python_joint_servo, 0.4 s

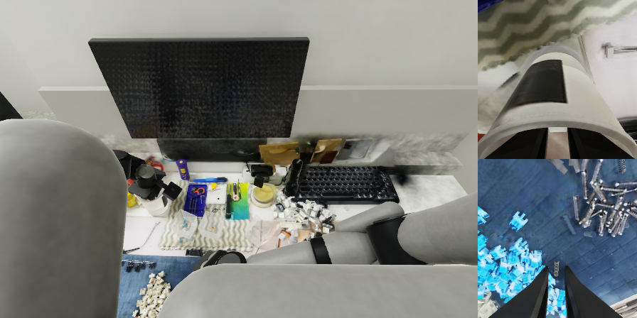R joints -23 4 -98 -85 -52 45 -64, 246 124 16, 1 0 -100, 66 75 1, 14. L joints -21 49 -33 -79 -47 -10 -63, 490 349 63, 3 8 -100, -93 37 1, 16. Torso joints 709. Base. Camera 63 62 715, 68 1 -74, 1 -100 0
right.servo_j([-0.403, 0.070, -1.705, -1.484, -0.912, 0.778, -1.124])
right.gripper.move(0.014)
left.servo_j([-0.362, 0.848, -0.577, -1.376, -0.818, -0.171, -1.108])
left.gripper.move(0.016)
torso.move(0.709)
base.move(0.000, 0.000, 0.000)

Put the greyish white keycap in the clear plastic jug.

right.servo_j([-0.407, 0.076, -1.702, -1.487, -0.910, 0.774, -1.125])
right.gripper.move(0.015)
left.gripper.move(0.000)
